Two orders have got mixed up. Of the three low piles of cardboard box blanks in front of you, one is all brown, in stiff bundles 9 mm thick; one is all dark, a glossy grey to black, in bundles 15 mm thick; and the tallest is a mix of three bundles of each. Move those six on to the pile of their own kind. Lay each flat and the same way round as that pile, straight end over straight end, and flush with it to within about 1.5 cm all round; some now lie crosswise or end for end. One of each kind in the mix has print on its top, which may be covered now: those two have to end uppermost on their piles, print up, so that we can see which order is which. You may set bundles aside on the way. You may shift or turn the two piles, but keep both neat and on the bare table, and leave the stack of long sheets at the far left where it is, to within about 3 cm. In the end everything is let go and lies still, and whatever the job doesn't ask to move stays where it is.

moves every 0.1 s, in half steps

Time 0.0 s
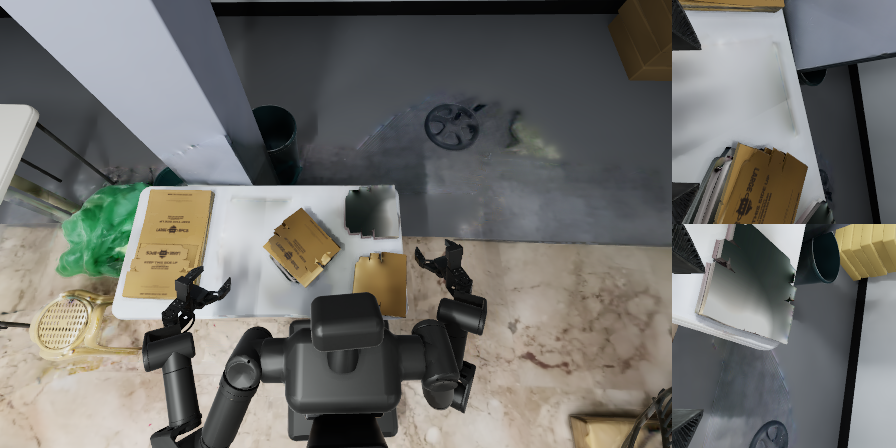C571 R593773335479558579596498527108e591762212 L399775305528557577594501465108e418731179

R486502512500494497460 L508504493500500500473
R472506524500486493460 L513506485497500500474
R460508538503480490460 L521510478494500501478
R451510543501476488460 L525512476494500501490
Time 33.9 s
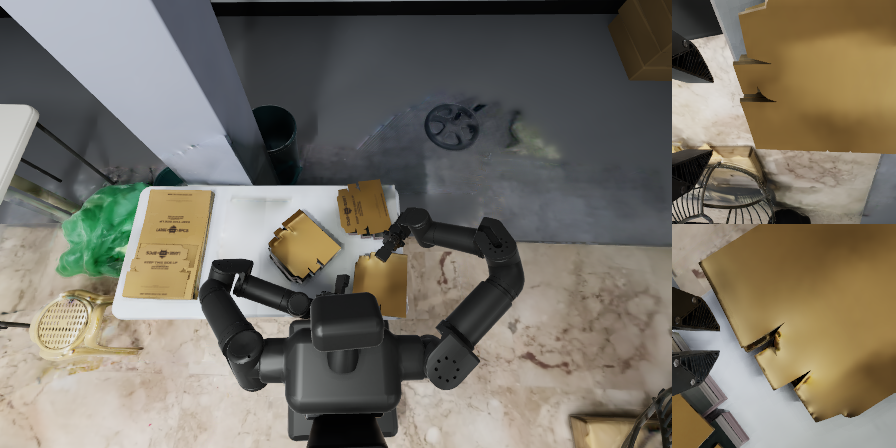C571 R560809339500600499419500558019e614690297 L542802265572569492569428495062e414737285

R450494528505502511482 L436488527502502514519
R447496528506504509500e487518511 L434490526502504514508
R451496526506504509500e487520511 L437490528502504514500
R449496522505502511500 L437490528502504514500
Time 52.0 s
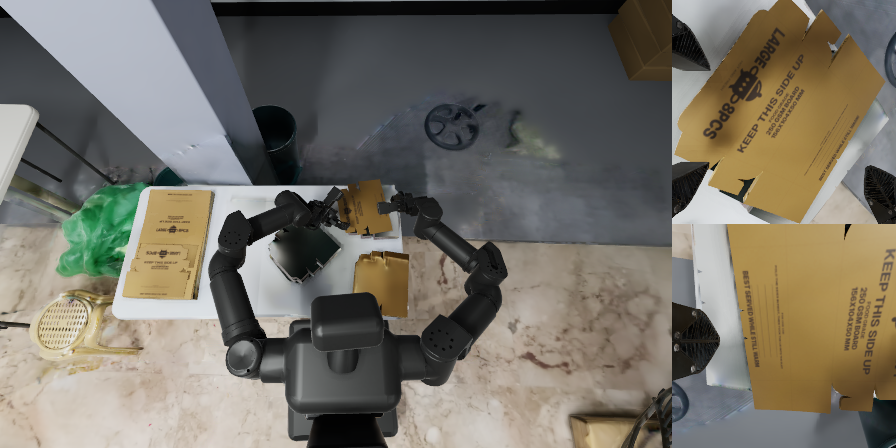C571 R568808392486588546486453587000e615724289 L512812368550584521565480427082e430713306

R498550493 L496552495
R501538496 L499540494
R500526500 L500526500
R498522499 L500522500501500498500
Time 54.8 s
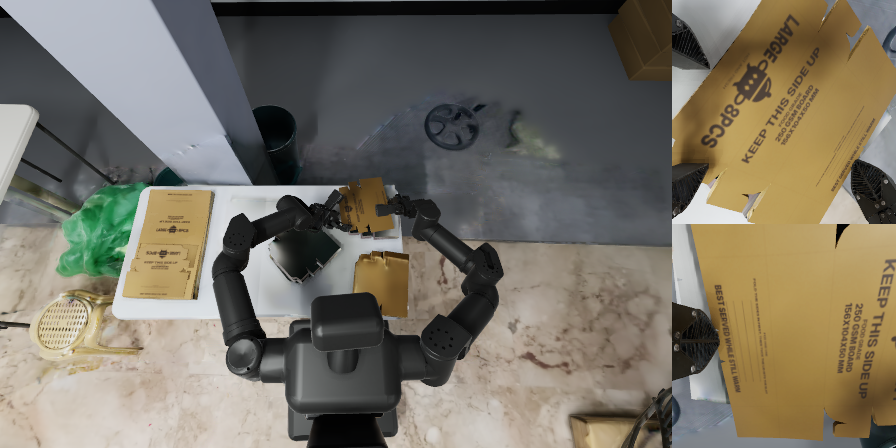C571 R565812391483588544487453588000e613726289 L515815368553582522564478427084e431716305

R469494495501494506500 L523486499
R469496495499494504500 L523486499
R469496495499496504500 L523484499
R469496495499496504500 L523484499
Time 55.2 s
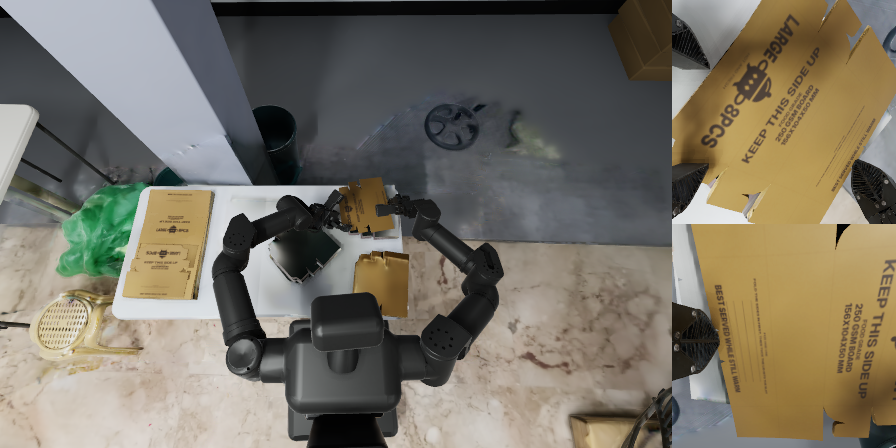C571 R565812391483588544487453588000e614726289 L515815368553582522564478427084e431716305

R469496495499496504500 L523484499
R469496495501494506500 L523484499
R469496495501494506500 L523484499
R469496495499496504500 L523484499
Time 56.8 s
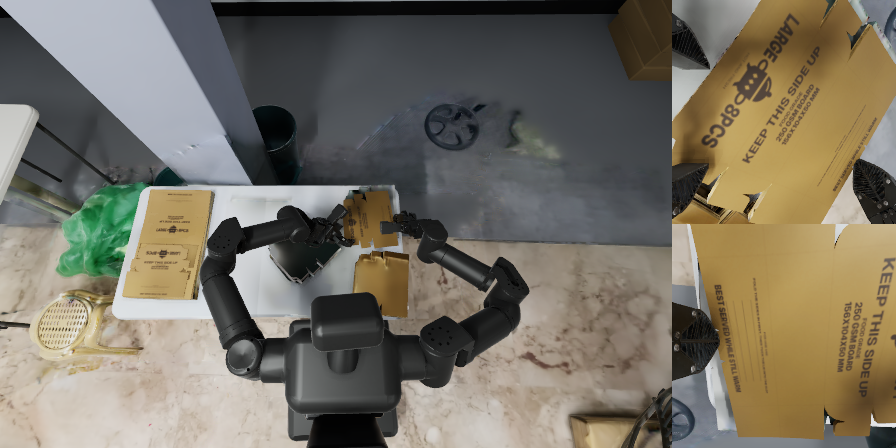C571 R570806369485588546493453588000e627721275 L518810349554582518560478423084e422714302

R475492422498498506500 L536476437500508493500
R476496418498498506500e523498458 L536480434502510494500
R476496418500498507500e522498457 L533484435502510494500
R476498418500498507500 L534484433500510493500
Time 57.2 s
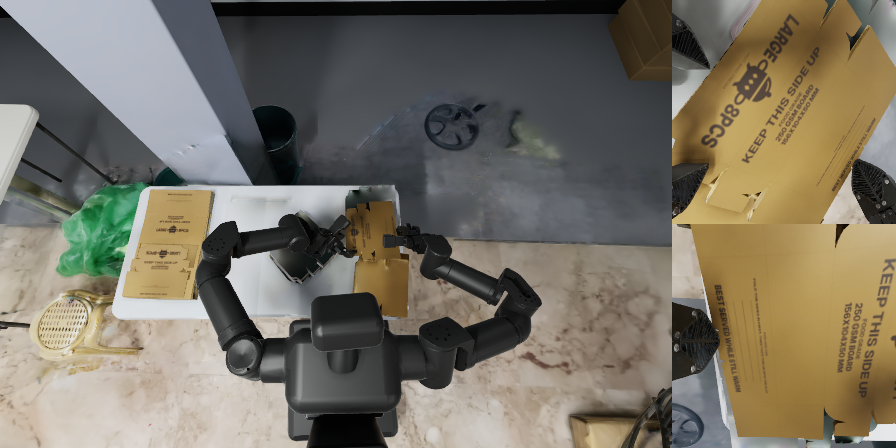C571 R572806357487588546496453588000e632720267 L520809339555582517557478421084e419714300

R477498416498500506500 L533484430499508494500
R476496418498500506500 L532484432499508494500
R476496418498498506500 L532484432499510494500
R477494419500498507500 L531486431500510493500
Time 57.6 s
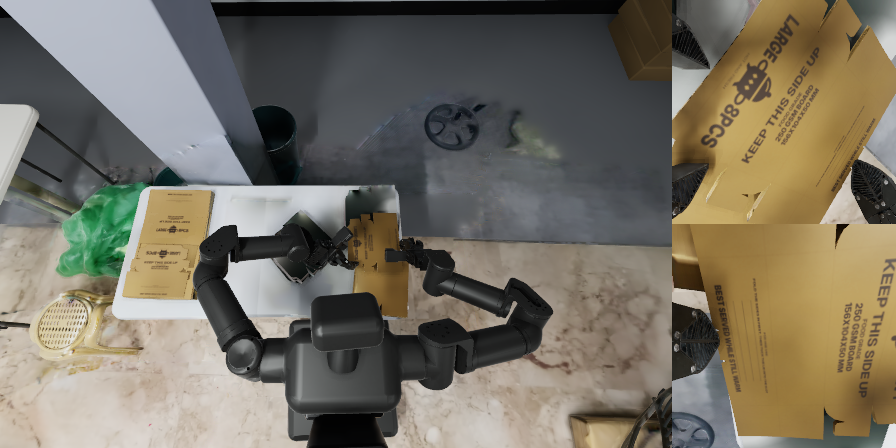C571 R575806341489588547501453588000e636715259 L522809325555582514553478418084e416716298

R478496422500498507500 L531486434500508493500
R476496421498498506500 L531486431499508494500
R479494417498500506500 L532484429499508494500
R477494419500500507500 L531484431499508494500
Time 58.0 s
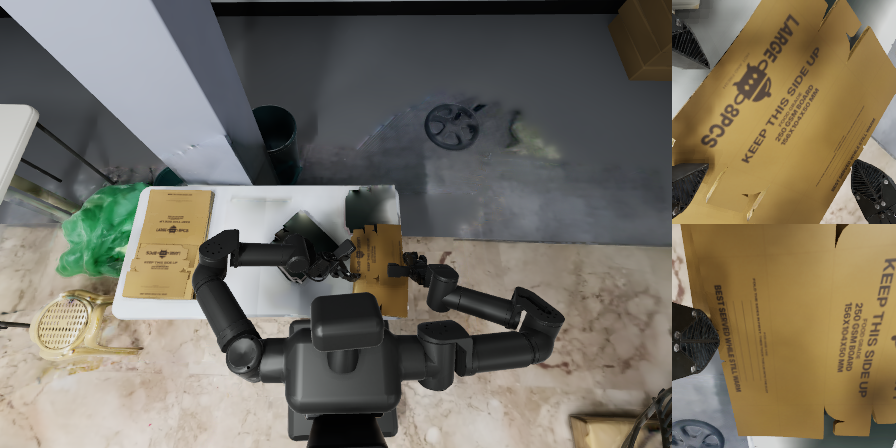C571 R578806327491587548504452588000e639709253 L524809313556582512550478416084e415717297

R476496421499500509500 L529486430499510494500
R477496419499500509500 L529486430499510494500
R478494422500500507500 L530486432499508494500
R478496422498500506500 L530488432499508494500
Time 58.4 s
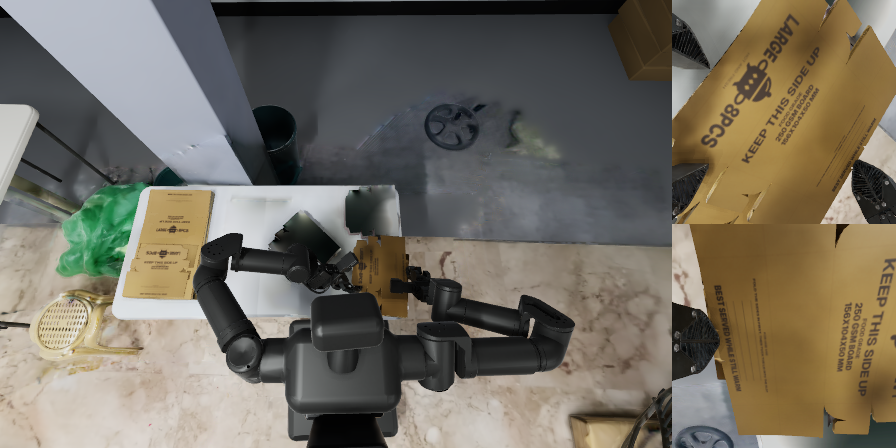C571 R580806313493587548507452587000e641702248 L526810302556582510547478414085e415720296

R481500421497502508500 L530490428500508493500
R478500432499502509500 L529490437500508493500
R475500442499500509500 L524490446499508494500
R475498450499500509500 L523490455499506494500
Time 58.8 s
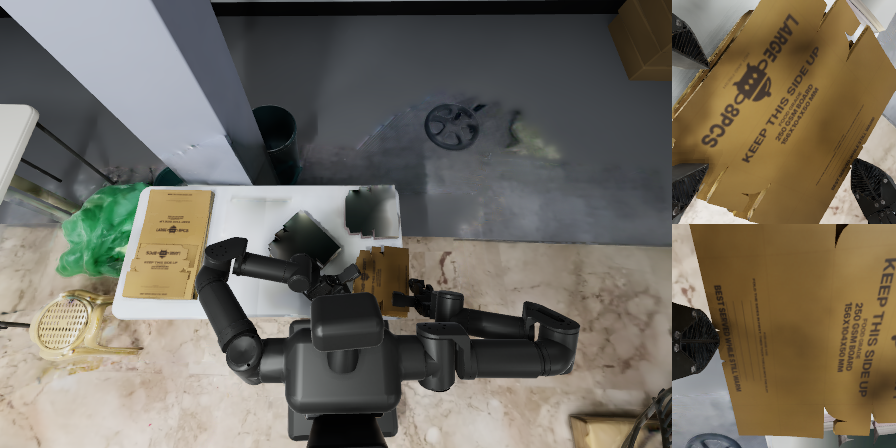C571 R583807301494588548510453587000e642698245 L528810291557582508544478413085e416723295

R472506467499498509500 L521500468499504494500
R468514486501496508500 L519510484
R468516499501498508500 L515510493
R470512498500498507500 L513506492
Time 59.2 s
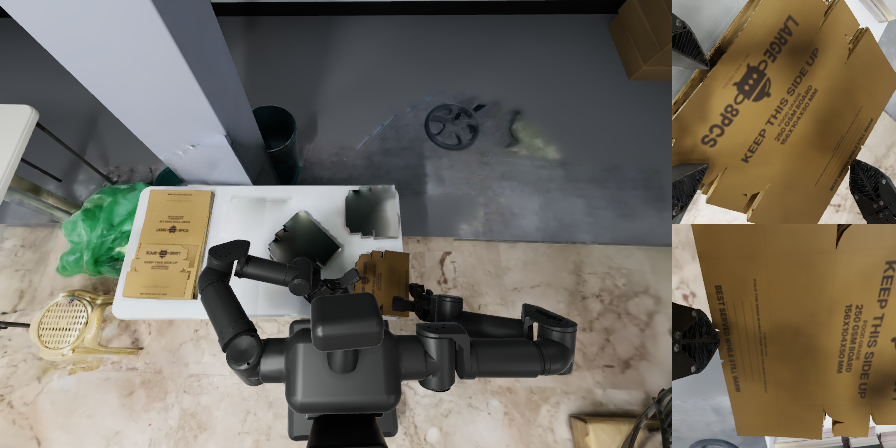C571 R583811298495588547511453588000e642699245 L529814289557582507543478413085e417725295

R480504500501498506500 L509502494500502497500
R488502499500498503500 L505500496500502500500
R498498499500500500500 L500498497
R506498499 L494498498499502502500
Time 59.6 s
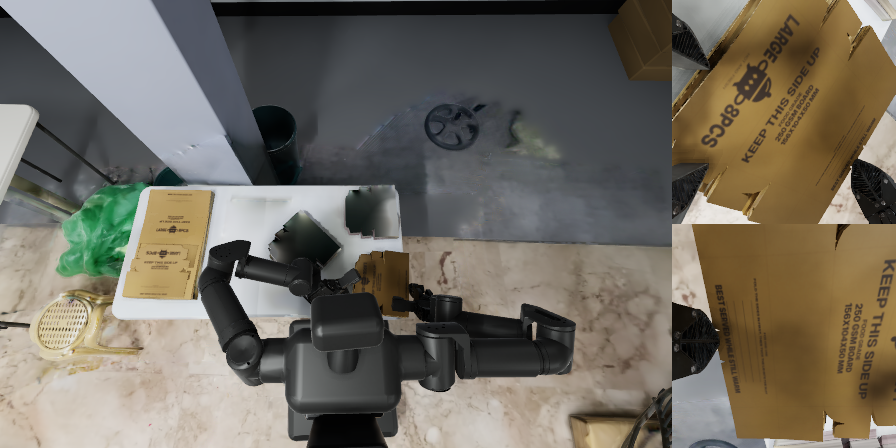C571 R583811298494588547511453588000e642699245 L528815289557582507543478412083e417725295

R510490500500500497500 L487490501499500504500
R518482499500500493500 L483482503501500506500
R516456499500500493500 L485456504504500505500
R514436501 L485436504504500505500
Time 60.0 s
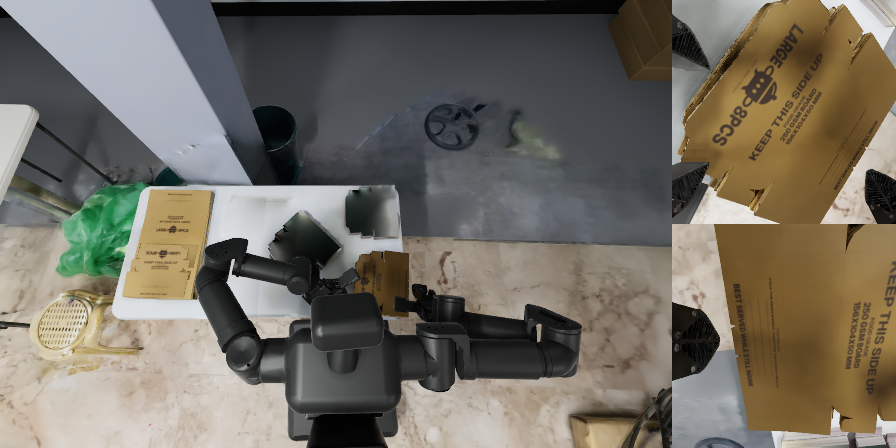C571 R586806297497589546509454588000e642695244 L525810288553584507544479413082e415722295

R508454506e498452499 L494454505
R504482505e499480509 L497482508
hold
hold
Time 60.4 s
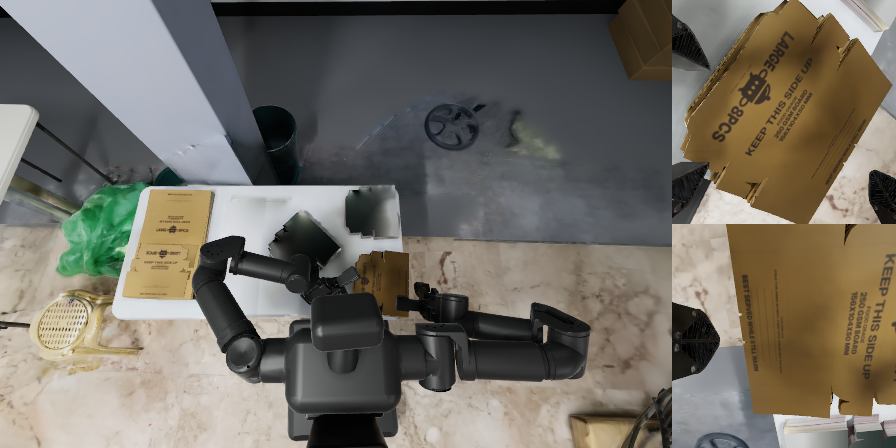C571 R586802298498588547509453588000e642690244 L525806289553584508544480413082e414719296

hold
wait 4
R480498520499494502500 L475500504496494505500
R459498542499486504500 L447502508494488508500
R455496549501486506500 L447502511495488506500
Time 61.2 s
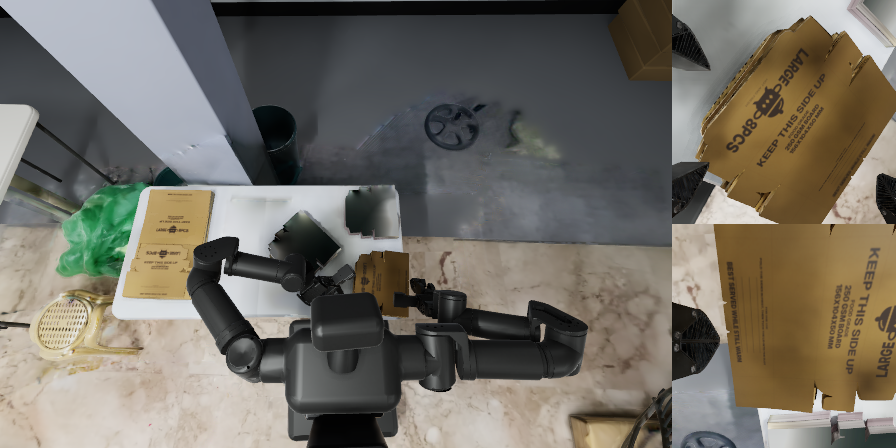C571 R583801302494588546505454589000e642692245 L520806290551586508548480415082e411718294

R455500544501486506500 L448504507495488506500
R451500551501484506500 L444504506494488508500
R449502549501484506500 L441504506494488508500
R448500551501486506500 L444502509494486508500
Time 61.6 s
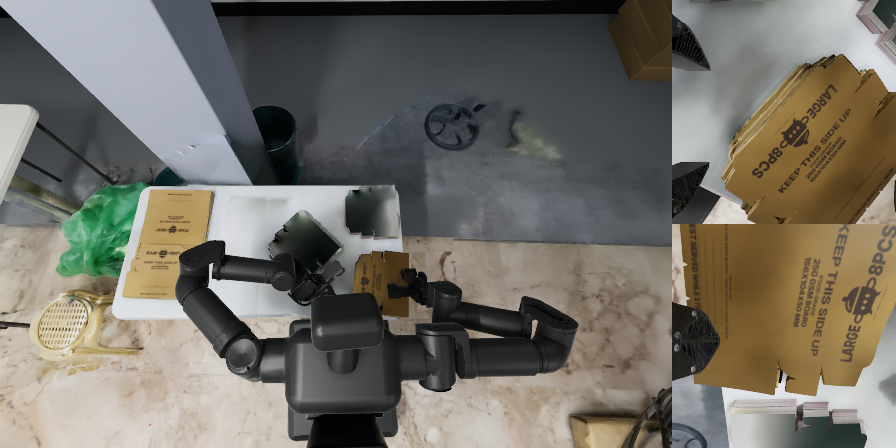C571 R572802312485588545496454589000e641702248 L507806292545589509557479421082e403714288

R446502550499484504500 L444502506494486508500
R445498552502484504500 L446502506494486508500
R445500552502486504500 L448504507494486508500
R443500550500484503500 L450504508495486506500
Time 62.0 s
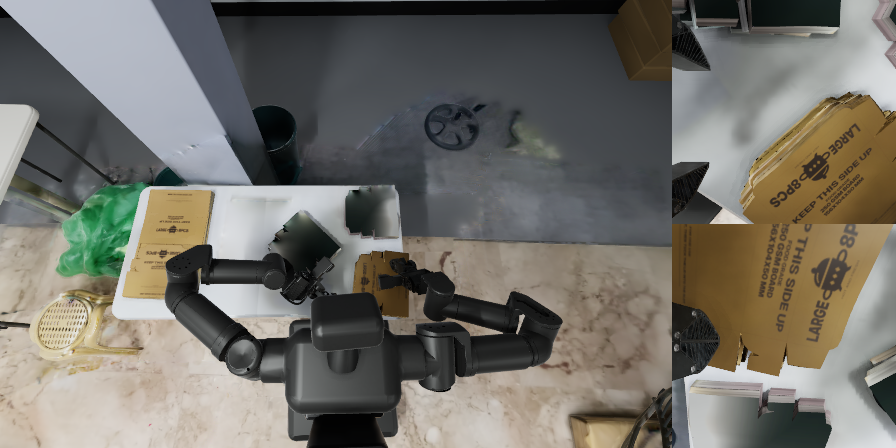C571 R561802322478588543486454588000e639713252 L497806293539592509566479428082e397711283

R445502549500484503500 L452504507495488506500
R443500550500484503500 L454502506495488506500
R442502549500484503500 L454502509495486506500
R445500549503486502500 L457504508495486506500
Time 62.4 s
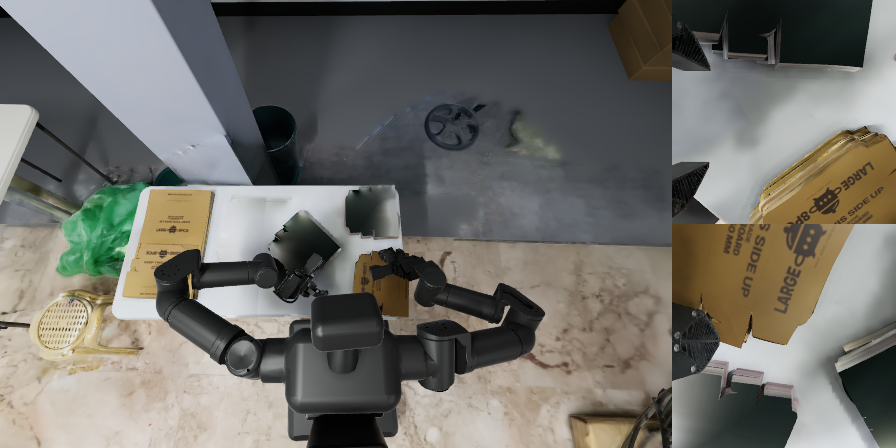C571 R550802331472587540477454586000e634723258 L487807295534593509573480435082e393709278

R444502546502486501500e468550531 L460504508495486506500
R440502545500484500500e462550534 L459504509495486506500
R440500545502486501500 L459504509495486506500
R440500545503486500500 L459504512495486506500
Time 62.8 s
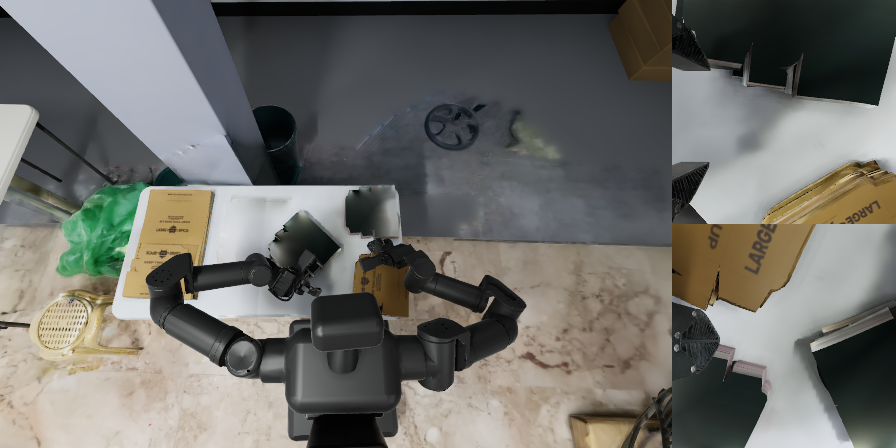C571 R538803339468587537468453583000e627732266 L480807296530595509580481443082e390708274

R439502542503484500500 L461504513495486506500
R441502541503484500500 L462504514495486506500
R441502541501486498500 L463504513496486505500
R436502540501486498500 L462504514496486505500
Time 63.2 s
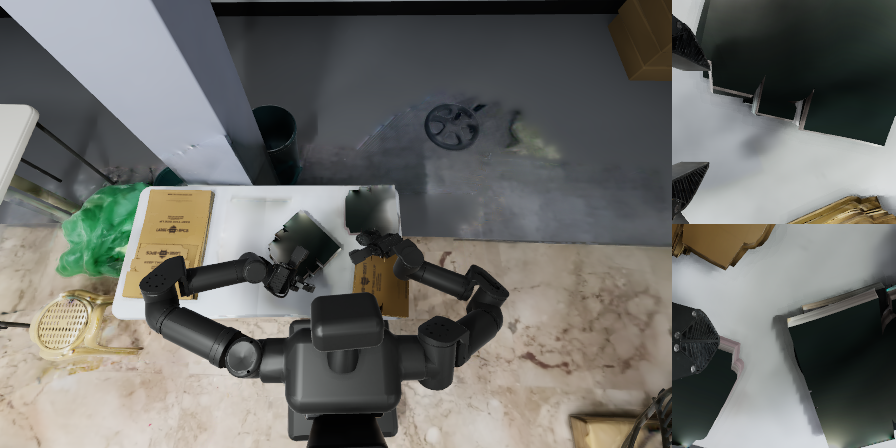C571 R526803347465587534459453578000e618737274 L473807298525596509586482452082e388706271

R436502540501486498500 L465504514494486505500
R438504537502486497500 L467504515496486505500
R437502538504484495500 L465504517496486505500
R437502536502486497500 L467502515496486505500
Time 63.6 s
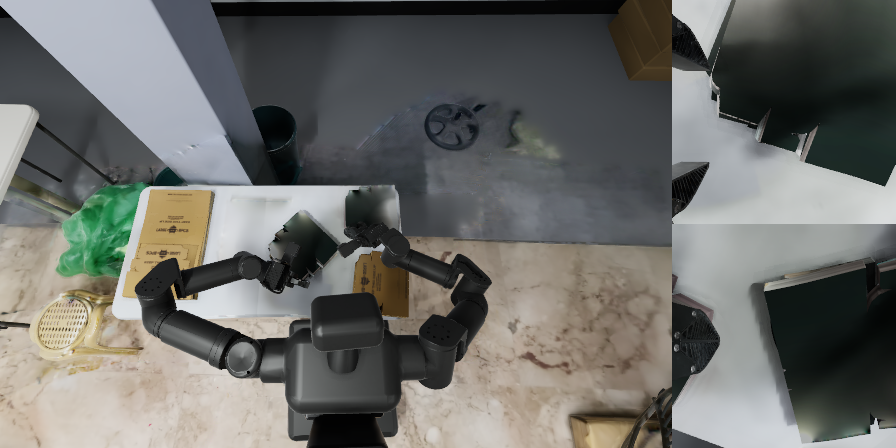C571 R513804354463587532451453573000e608739283 L466808301522597508590483461082e387705268

R438502537502486497500 L466502520496486505500
R439504532504486495500 L469502519496486505500
R446504530504490495500e446508530 L471504519498488503500
R460502521502492497500e460508518 L481502513499492502500
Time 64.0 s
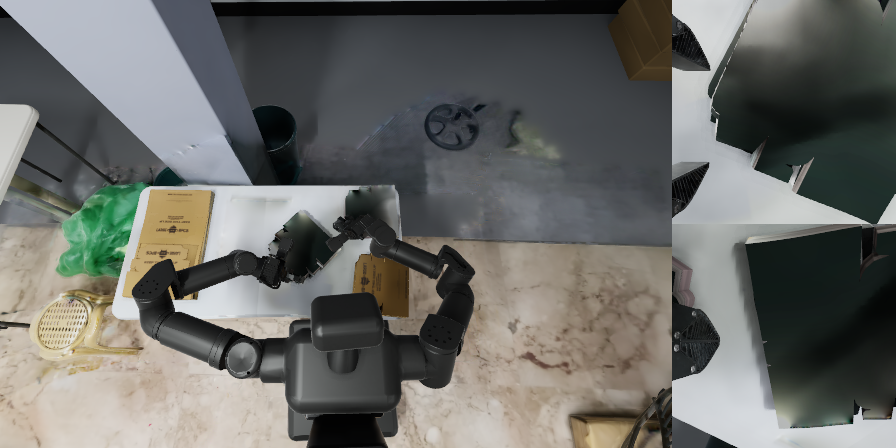C571 R502805360463588530444453568000e598740290 L461808304519598507594484469082e386705267

R468502516501494498500 L483502513499492502500
R474502516501494498500 L485500511499494502500
R473502513 L485500511499494502500
R480504510500496497500 L489500509
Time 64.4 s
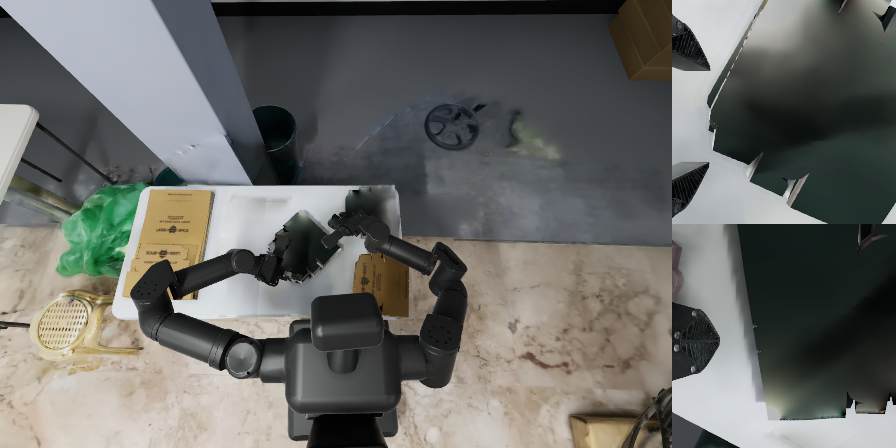C571 R497806363462588529441453565000e593741293 L458808306518598507595485473082e386704266

R481502509 L491502509499496502500
R485500507501496498500 L492502507
R488502503 L494500505499496502500
R492502504 L494500505
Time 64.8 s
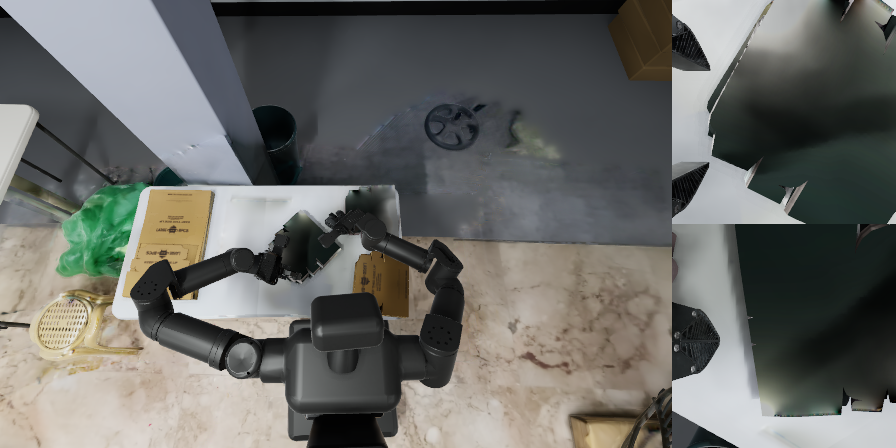C571 R494806364462588529440453564000e590740294 L457808306517598506596485475082e386704266

R489502505501498498500 L495500506
R489500505 L495500506
R489500505 L495500506502498501500
R495500504 L496500505
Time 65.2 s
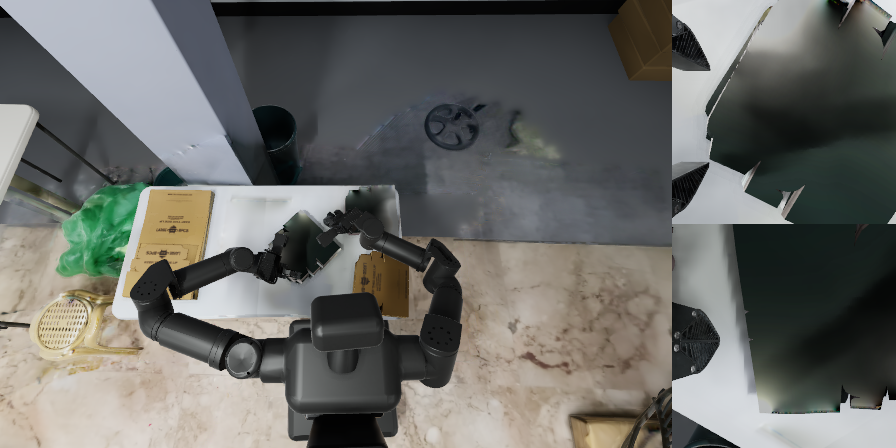C571 R493806365462588529439453564000e588740295 L456808307516598506596486476082e386704266

hold
hold
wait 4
R497522498500496500500 L501524498500498500500
R492544497 L504546498498496499500
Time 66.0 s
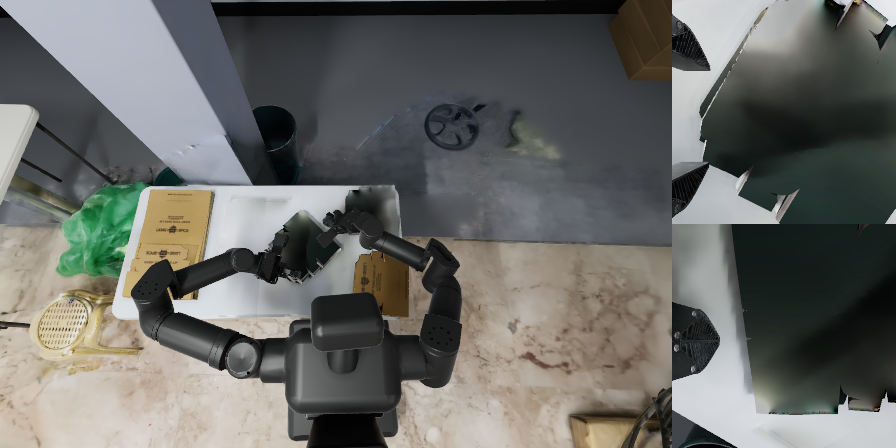C571 R492807365462588529438453562000e588740295 L456810308516598508596486477082e386704266

R498548496 L503548492
R499538494 L499540494
R500526497 L500528497
R500522497 L500522497500500500500
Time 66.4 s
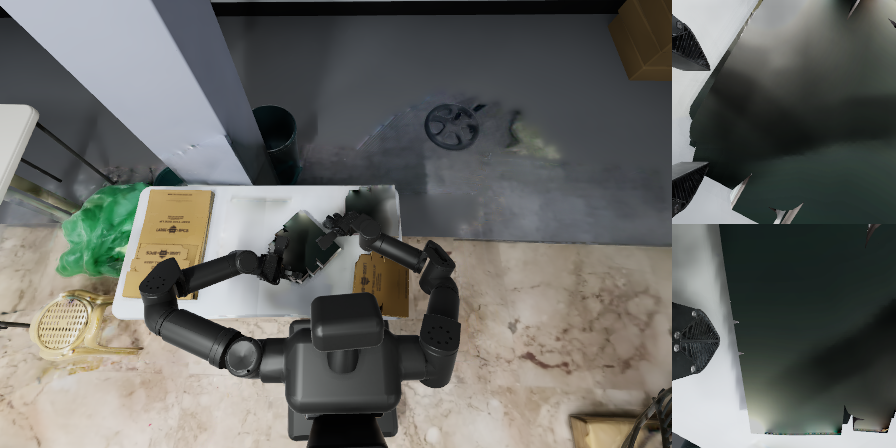C571 R492815365462588529438453562000e585742295 L456818308516598507596485478082e387707269

R495514494497498500500 L504514501501500498500
R493510490496498502500 L508510503502500497500
R489506487495500504500 L510508507
R491506489495502504500 L509506509502500497500
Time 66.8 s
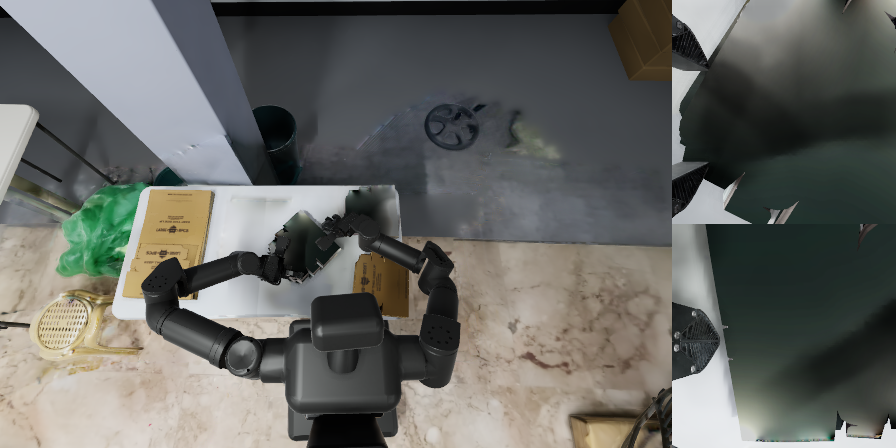C571 R490817363461588526438454563000e585743294 L458819309518598509596484478082e388708270

R487502488496500505500 L509502509
R485502487 L509498511504498498500
R479500477498496503500 L510494517
R472500470496492505500 L512490521505500496500
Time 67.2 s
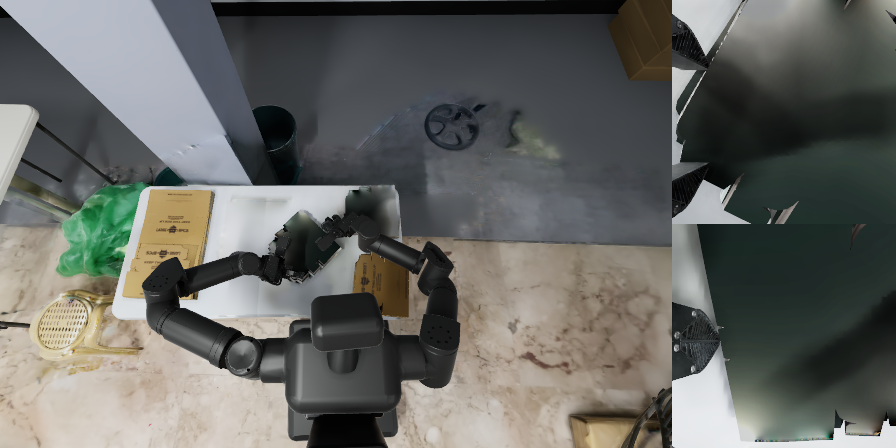C571 R490817363460588526439453564000e584743294 L458820309518598509596484478083e388709270

R466498465494492505500 L514488525506500495500
R459498461494490505500 L518486530508500496500
R458490459495490506500 L516480532508500496500
R458484459495490506500 L516472532508500496500
